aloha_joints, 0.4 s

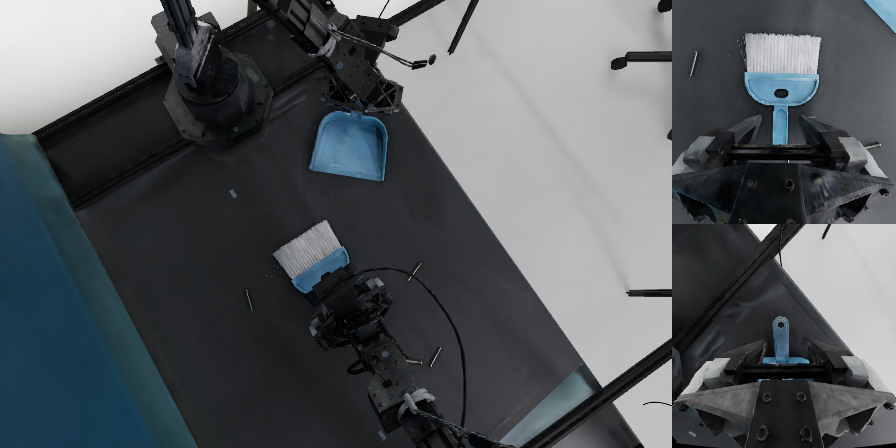R joints 43 8 42 31 46 -119, -248 -303 31, -24 -27 -93, -75 66 0, 62. L joints 0 19 31 10 10 -12, 5 14 14, 3 -50 -87, -100 -6 0, 63. Camera 11 9 792, -10 -15 -98, -85 53 0
[-0.001, 0.339, 0.534, 0.166, 0.171, -0.214, 0.93, 0.753, 0.133, 0.736, 0.535, 0.805, -2.074, 0.91]

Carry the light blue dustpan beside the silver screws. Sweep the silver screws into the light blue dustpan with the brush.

[-0.004, 0.343, 0.538, 0.167, 0.168, -0.213, 0.92, 0.752, 0.136, 0.747, 0.536, 0.799, -2.076, 0.91]
